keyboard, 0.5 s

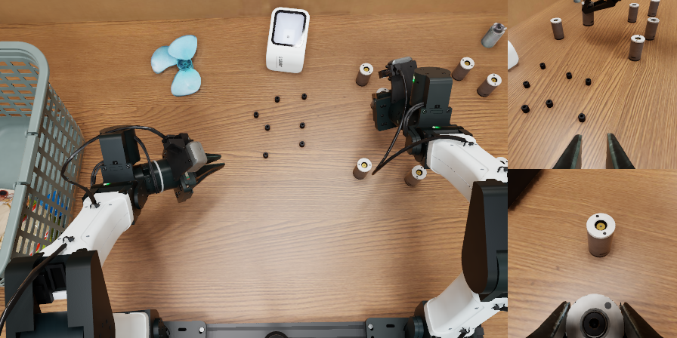R 242 809 445, -19 66 73, 97 1 25, 30. L -98 764 284, 87 35 36, 37 2 -93, 13. Camera 902, -3 94 33, 100 4 0

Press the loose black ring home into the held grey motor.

R> d40 f6 w34 e9 x12 L> f1 s1 x1
